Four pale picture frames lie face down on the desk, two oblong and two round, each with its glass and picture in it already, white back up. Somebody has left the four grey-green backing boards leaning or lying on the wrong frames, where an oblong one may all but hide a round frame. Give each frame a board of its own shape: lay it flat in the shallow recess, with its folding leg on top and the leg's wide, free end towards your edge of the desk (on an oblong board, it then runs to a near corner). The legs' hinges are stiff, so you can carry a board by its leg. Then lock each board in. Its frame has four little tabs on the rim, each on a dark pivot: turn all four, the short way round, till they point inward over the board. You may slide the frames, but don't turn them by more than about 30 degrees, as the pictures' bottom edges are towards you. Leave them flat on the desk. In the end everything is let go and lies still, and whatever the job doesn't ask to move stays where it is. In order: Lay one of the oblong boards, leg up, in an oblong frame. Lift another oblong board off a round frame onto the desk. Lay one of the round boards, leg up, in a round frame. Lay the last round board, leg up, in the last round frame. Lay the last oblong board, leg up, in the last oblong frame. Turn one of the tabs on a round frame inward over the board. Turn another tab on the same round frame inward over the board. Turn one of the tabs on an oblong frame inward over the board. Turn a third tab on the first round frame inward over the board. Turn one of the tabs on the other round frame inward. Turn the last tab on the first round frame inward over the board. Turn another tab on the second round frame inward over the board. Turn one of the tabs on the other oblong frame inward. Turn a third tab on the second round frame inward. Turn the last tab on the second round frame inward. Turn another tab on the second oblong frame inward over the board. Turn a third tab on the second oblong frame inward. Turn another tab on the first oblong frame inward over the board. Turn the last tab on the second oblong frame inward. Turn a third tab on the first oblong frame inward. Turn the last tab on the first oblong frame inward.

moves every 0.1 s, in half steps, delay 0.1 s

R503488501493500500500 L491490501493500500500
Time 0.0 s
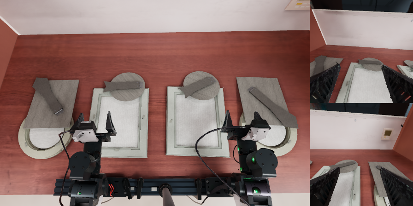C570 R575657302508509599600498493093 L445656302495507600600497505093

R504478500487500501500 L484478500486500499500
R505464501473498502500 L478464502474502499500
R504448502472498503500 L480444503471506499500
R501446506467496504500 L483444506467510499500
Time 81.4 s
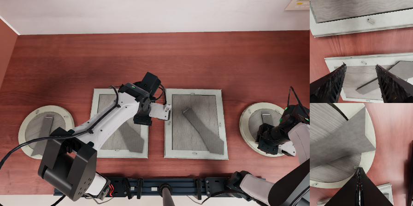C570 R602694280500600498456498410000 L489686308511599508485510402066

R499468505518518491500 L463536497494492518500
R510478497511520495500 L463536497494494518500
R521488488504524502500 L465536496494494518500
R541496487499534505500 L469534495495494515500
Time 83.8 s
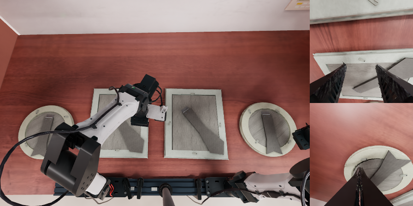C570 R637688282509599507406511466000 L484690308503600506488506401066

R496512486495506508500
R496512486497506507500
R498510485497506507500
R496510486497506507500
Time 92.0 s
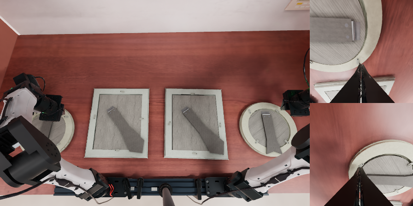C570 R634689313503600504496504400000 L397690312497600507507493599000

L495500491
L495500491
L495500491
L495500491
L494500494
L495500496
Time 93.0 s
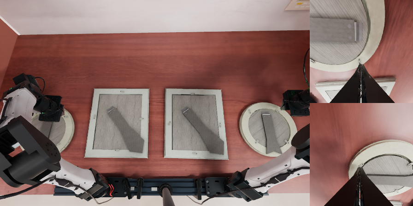C570 R634689313503600504496504400000 L397690311497600506506494600000

hold
hold
R496514498498500504500 L501516497496500498500
R494530494494500506500 L501530495491500494500
R493536492492500507500 L505536492490500492500
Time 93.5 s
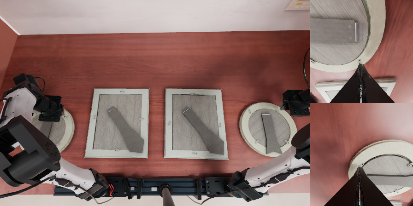C570 R634690313503600503496503400000 L397691311497600505506496600000

R492532491492500507500 L505532492491500494500
R489536490491500508500 L506532491491500494500
R488544488490500511500 L510540489490500492500
R491540489492460510500 L510534489491542494500
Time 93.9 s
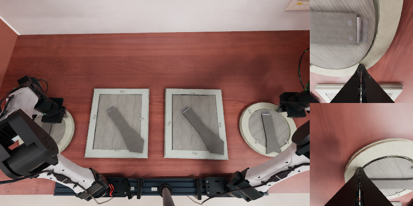C570 R633694312500600499496499400000 L397695310501600500505500600000

R488540488492422510500 L512534488493584492500
R488540488494388509500 L510534489493620492500
R488540488494372509500 L512534488495640491500
R490540487495362510500 L510534489495648491500
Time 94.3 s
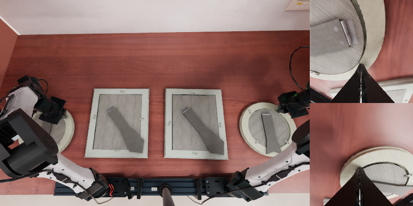C570 R633694312499600498529499404000 L397695310501600499540501592000

R488540488495358510500 L512534488495652491500
R489540490495356510500 L512534488495654491500
R488540488495356510500 L513534490495654491500
R488540488496354509500 L513534490497656490500
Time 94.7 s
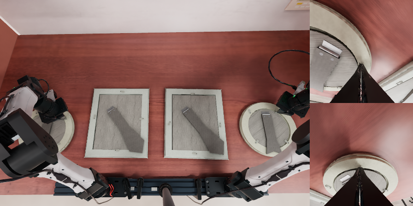C570 R633694313499600498582499443000 L397695309501600498590500544000

R488540488496354509500 L513534490497656490500
R494516494499394503500 L513534490495656491500
R497492499505434497500 L514534489495656491500
R501478502509466495500 L514534489495656491500
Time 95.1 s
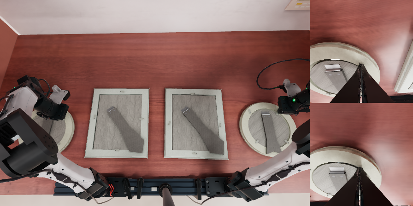C570 R634694313500600498600500500000 L397695309500600498596499472000

R502466503509482492500 L514534489494656490500
R482460501509482492500 L510512494500614496500
R466456502510478494500 L505488501505572501500
R437464501509470495500 L504480502509538504500
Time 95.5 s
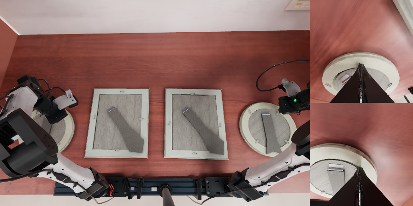C570 R633692314503600500599497511000 L396695309500600498560499420000

R420474499507466496500 L503470505510520505500
R420482495506468499500 L503464505513512506500
R420486495508470498500 L504466491510508505500
R417488494508470498500 L502472476510506505500
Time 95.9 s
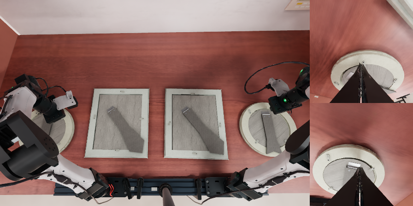C570 R622689315504600503596495527000 L395692310498600501552502415000

R417488494506470499500 L504478467508504505500
R426490494506472499500 L500484446505504504500
R435494493506476499500 L500488430505504504500
R444496492504480500500 L498490424505506504500
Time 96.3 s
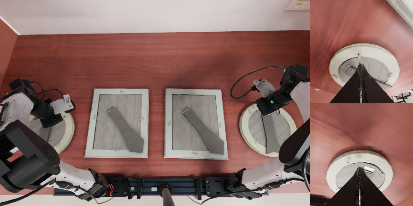C570 R609689315505600505591494541000 L394690303495600503553505415000

R463498492503486501500 L498490424505506504500
R481498493503492501500 L500492430507508503500
R491498489 L501496436507508503500
R492500491 L506496452505510501500
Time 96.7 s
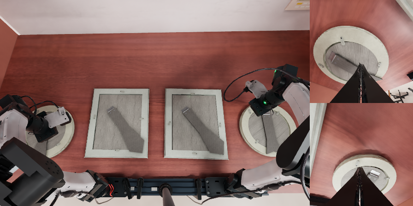C570 R604690315504600505588494547000 L391689290493600504555507417000

R492498491 L509500462504510500500
R493496492 L512502469504510500500
R492496491 L511502472504508500500
R493496492 L511500479504508500500
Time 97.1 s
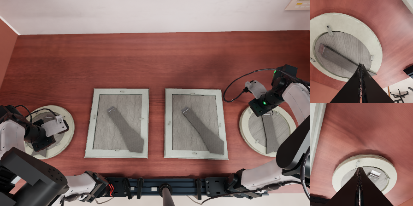C570 R604690315504600505588494547000 L390689283492600504554508416000

R493496492 L511500484504508500500
R495494496 L511502484504508500500
R496494498 L512502486506506499500
R497498499 L514506489505506497500
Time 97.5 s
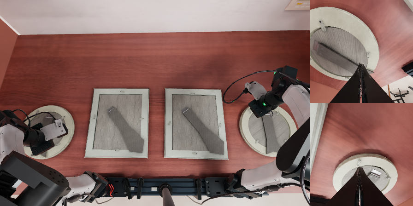C570 R603690314504600506588493548000 L390689280492600504553507416000

L516510495504506495500
L516508500504506495500
L517508501505506497500
L517508501505506497500
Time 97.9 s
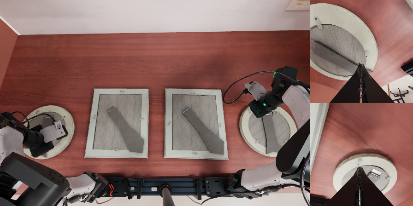C570 R603689314504600506587493548000 L390689279492600503553507416000

L517506501504506495500
L517504501504506495500
L515504502505506497500
L515504502505504497500
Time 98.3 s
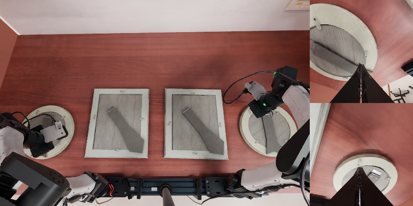C570 R603689314504600506587494548000 L390690279492600503552507415000

L509500504
L503496505
L502498503
hold
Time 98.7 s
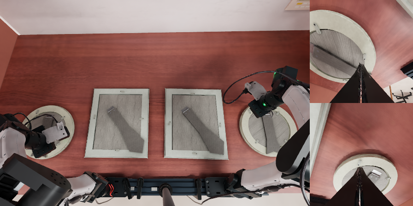C570 R603689314504600506587494548000 L392690279493600505551508414000

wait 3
R500514496492500502500 L505514497494500494500
R499530491489500505500 L508530493491500489500
R498538489485502507500 L511536491489500486500
R496542486483500506500 L513540490488500484500
